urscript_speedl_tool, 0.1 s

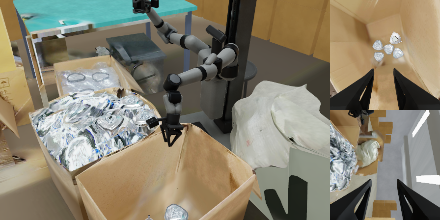R -157 518 1731, -18 1 -98, 0 -100 -1, 52. L 14 875 1043, -16 96 -25, -39 17 91, 40. Camera 1514, 0 56 83, 100 0 0

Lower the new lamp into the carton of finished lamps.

speedl(in_tool([0.000, 0.000, 0.000, 0.00, 0.00, 0.00]), a=5) # right
rq_move(101) # right
speedl(in_tool([-0.006, -0.001, 0.008, 0.00, 0.00, 0.00]), a=5) # left
rq_move(140) # left
